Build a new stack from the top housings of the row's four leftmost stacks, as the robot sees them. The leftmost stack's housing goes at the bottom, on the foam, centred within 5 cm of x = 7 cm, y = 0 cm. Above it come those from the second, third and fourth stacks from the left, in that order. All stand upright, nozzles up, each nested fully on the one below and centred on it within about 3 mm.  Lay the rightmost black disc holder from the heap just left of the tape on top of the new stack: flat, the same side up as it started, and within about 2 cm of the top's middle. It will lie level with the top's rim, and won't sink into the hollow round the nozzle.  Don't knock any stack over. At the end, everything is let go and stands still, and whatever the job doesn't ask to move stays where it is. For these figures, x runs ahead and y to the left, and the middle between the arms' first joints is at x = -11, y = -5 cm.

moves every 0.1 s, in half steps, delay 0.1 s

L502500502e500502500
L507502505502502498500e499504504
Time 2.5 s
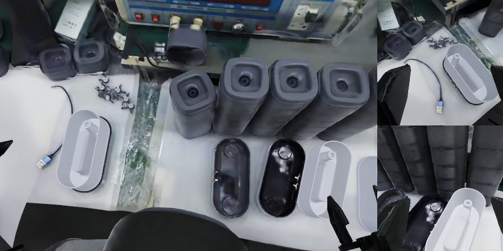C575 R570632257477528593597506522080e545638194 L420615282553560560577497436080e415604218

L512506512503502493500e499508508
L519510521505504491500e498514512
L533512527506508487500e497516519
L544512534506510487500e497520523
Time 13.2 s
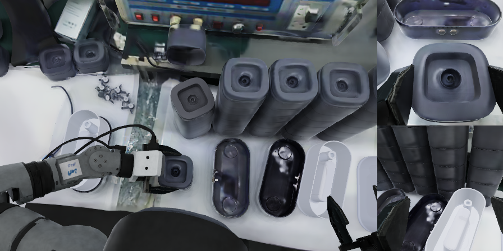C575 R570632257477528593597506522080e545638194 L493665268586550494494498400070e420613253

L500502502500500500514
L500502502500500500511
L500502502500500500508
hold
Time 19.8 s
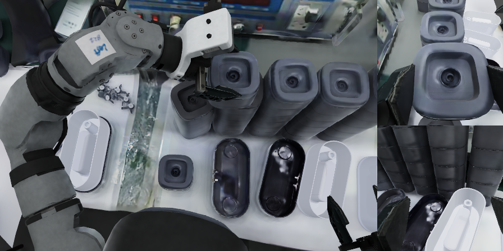C575 R570632257477528593597506522080e545638194 L514605296586551499501495400069e440594274

L417486381494510487490
L419488379494512487490
L427514394494510485490
L437538402493512483490
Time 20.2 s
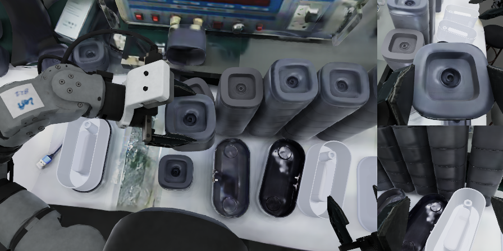C575 R570632257477528593597506522080e545638194 L498608281588548496502489401069e425595261

L467566432500514484490
L496578460507518477490
L502608486503512479490
L492632501499502492490
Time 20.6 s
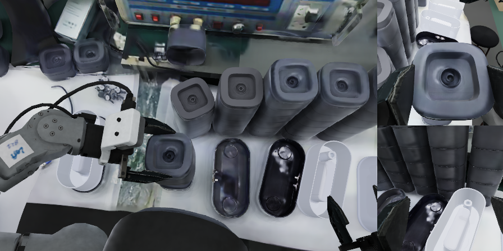C575 R570632257477528593597506522080e545638194 L492622270591540489495485401069e419587243

L489624506
L485616508502500500490
L487586506
L488560504
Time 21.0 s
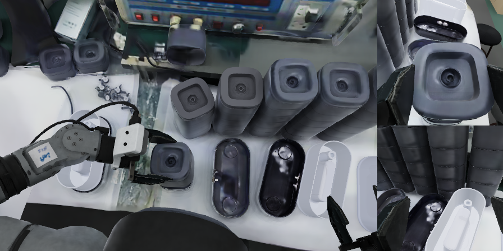C575 R570632257477528593597506522080e545638194 L491645271592536489495484401069e418601249

L490528502
L496512501
L498502498
hold
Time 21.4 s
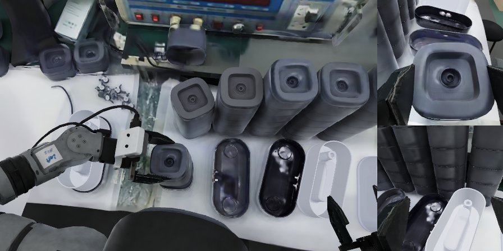C575 R570632257477528593597506522080e545638194 L490648272592538489495485401069e418605250

hold
hold
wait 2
L499504496
L499508496
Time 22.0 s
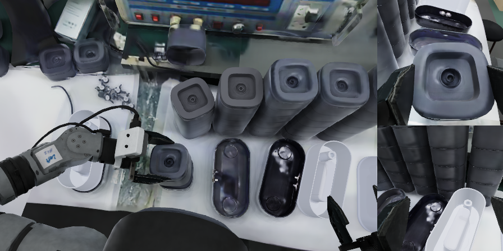C575 R570632257477528593597506522080e545638194 L490649272592538489495485401069e418606250

L500512498
L500512500498500500490
L500510500
L501506496
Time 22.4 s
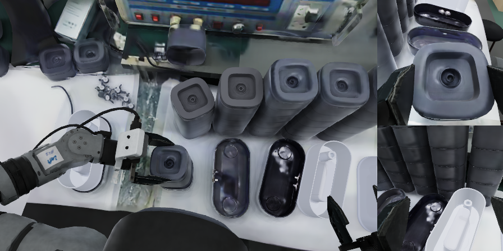C575 R570632257477528593597506522080e545638194 L490650272592537489495484401069e418607250

L505506491
L507504491
L509504491
L509506491
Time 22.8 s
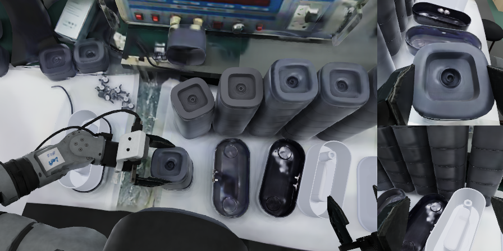C575 R570632257477528593597506522080e545638194 L490651271592538489495484401069e418607250

L507506491
L507508491507500505490
L507510493512500510490
L507510491514502514490
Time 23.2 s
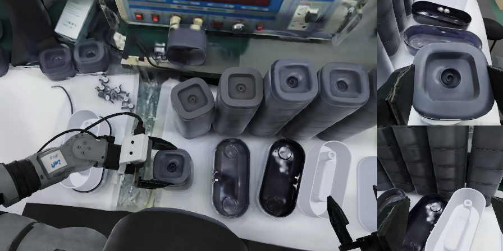C575 R570632257477528593597506522080e545638194 L491652270591539490495486401069e418607250

L505510493512502514490
L507508495514500512490
L507508495514500514490
L507508495514500514490
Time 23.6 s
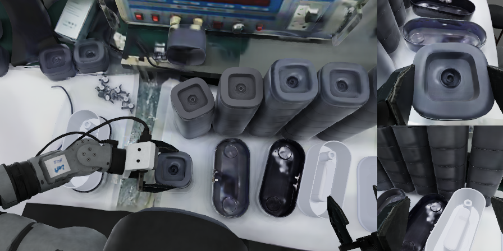C575 R570632257477528593597506522080e545638194 L492654268588547493496493400069e418606250

L504510497509502509490
L502512500505502503490
L498512502
L496512503
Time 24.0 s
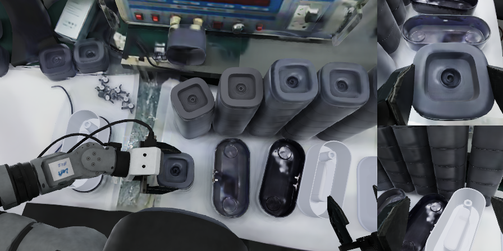C575 R570632257477528593597506522080e545638194 L493655268586550495495498400069e418606250

L500500500500500500490
hold
hold
hold
L500502500500500500514
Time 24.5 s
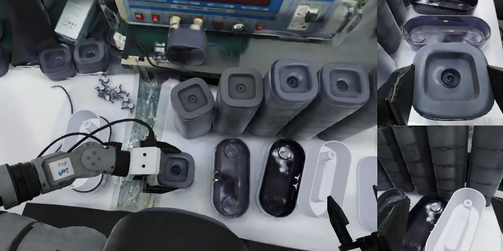C575 R570632257477528593597506522080e545638194 L493655268586550495495499400069e418607250

L500502500500500500511
L500502500500500500508
hold
hold
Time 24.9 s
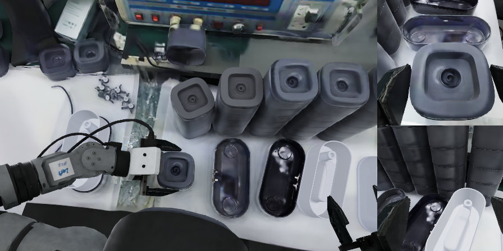C575 R570632257477528593597506522080e545638194 L493655268586550495495499400079e418606250

hold
L500476500
L502452500
L514412500
L528388498498498498500
L536370497498496498500
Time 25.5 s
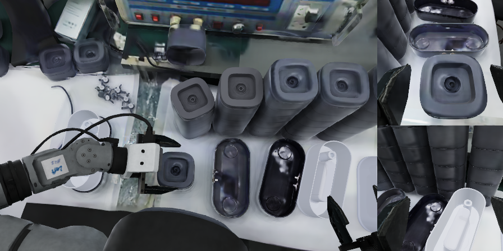C575 R570632257477528593597506522080e545638194 L494645270586551497496501400079e418600250

L539366492494494499500
L542366496492494501500
L542368500492492503500
L556392524491492505500
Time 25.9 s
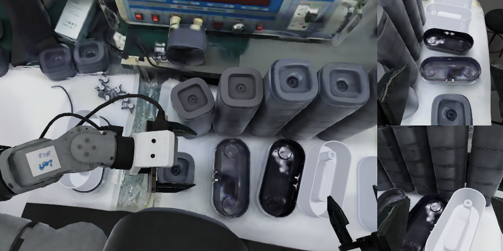C575 R570632257477528593597506522080e545638194 L503617269587550499497504400079e423594256

L566414551489490506500
L583458580487490506500
L591488603489486506500
L597504617494488503500
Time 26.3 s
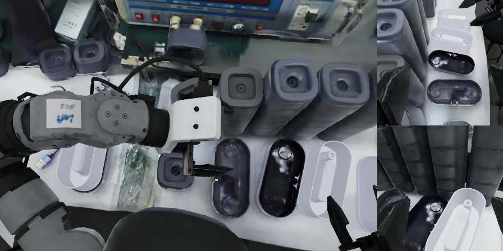C575 R570632257477528593597506522080e545638194 L516606276586551496496500400079e436592272

L596502625502488502500
L591500616504490499500
L583494609506490497500
L557490584506492497500
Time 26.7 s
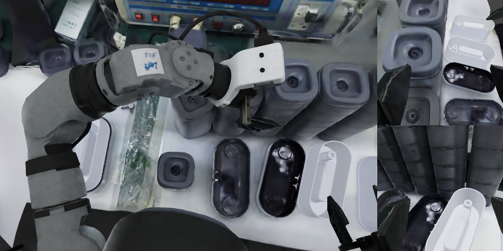C575 R570632257477528593597506522080e545638194 L534609292585553496498496400079e455592280

L536486563506494497500
L516484536506496497500
L507482517506496497500
L503480506506498497500
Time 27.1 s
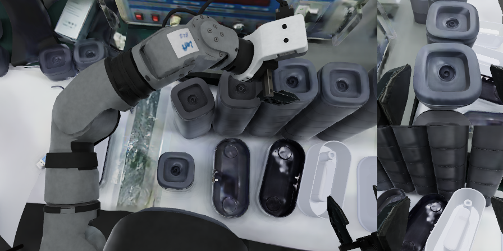C575 R570632257477528593597506522080e545638194 L541610302585553499501496400079e464591281

L504478501506500497500
L504478501506500497500
L504480501506500497500
L502486502
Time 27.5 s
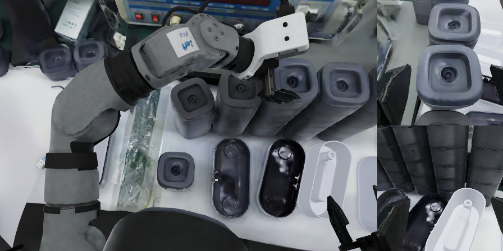C575 R570632257477528593597506522080e545638194 L541609302585553500501497400079e464591281

L502490502
L502492500
L500494500
hold
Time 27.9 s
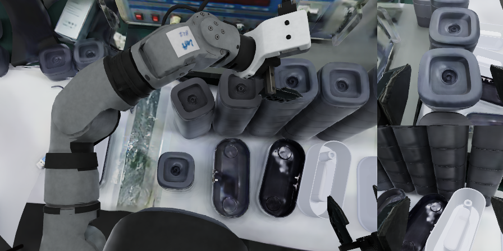C575 R570632257477528593597506522080e545638194 L541608302585552500501498400079e464590280

hold
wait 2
L508512501
L516524500
L516534500
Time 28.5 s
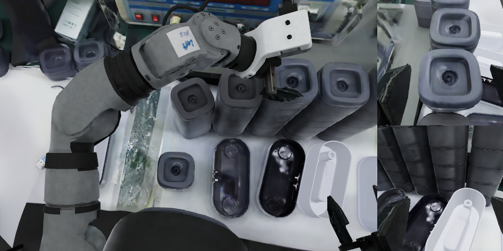C575 R570632257477528593597506522080e545638194 L542608302585552501501499400079e464590280

L510538502
L505536503
L504534499
L502524498
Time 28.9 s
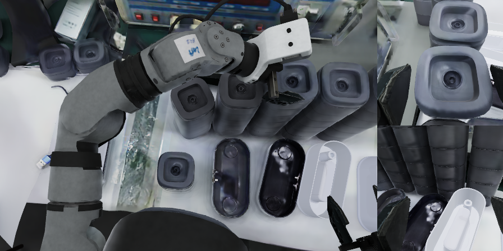C575 R570632257477528593597506522080e545638194 L543613302586552501502498400079e465593281

L502516498
L500510498
L500510498
L500510498498502500481
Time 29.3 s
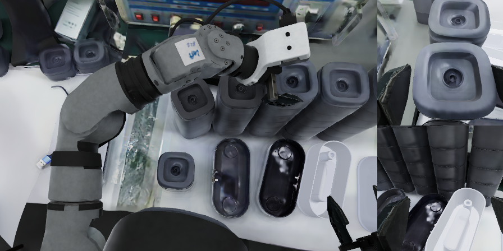C575 R570632257477528593597506522080e545638194 L544614302586552501502499400079e465594281

L500510500498502500481
L500506500500502500489
L500506500500500502491
L500506498498500502491
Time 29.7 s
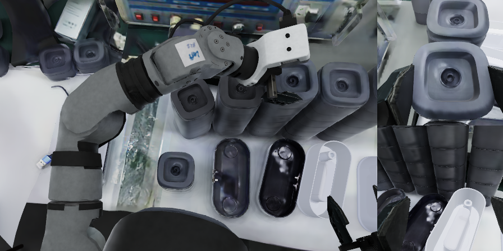C575 R570632257477528593597506522080e545638194 L544614302586551500501499400070e465595281

L498506500498500502491
L498492498
L500476498
L500456498
L502436500
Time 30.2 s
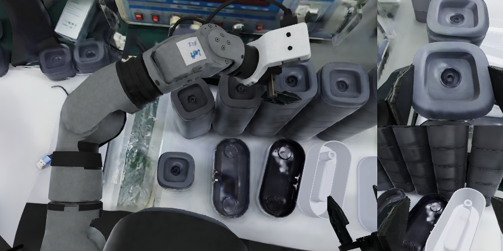C575 R570632257477528593597506522080e545638194 L543613302585553500501499400070e466592281

L495434495
L490438489
L458456466497502492490
L431472448495504491490
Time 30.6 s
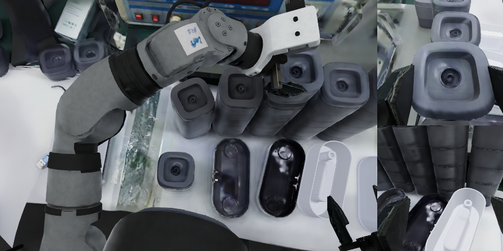C575 R570632257477528593597506522080e545638194 L540605302584553502503499400070e462589279

L407484421494508489490
L402488402492510489490
L397486394494512489490
L397486392494512489490
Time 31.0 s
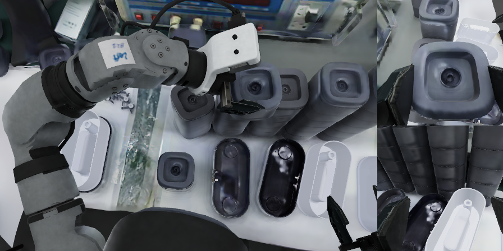C575 R570632257477528593597506522080e545638194 L520605291587550500503494400070e442592275

L395490395494512489490
L395492399494512487490
L409520411494514487490
L420548425496514484490
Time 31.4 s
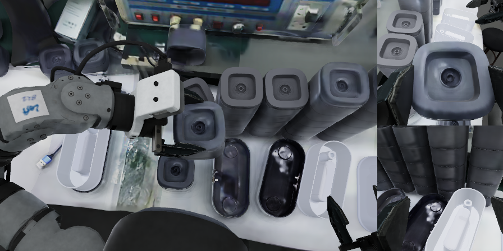C575 R570632257477528593597506522080e545638194 L499608276588546496503486401070e424593258

L452580453502514486490
L478596475507516483490
L494604489503514481490
L484614502499504492490
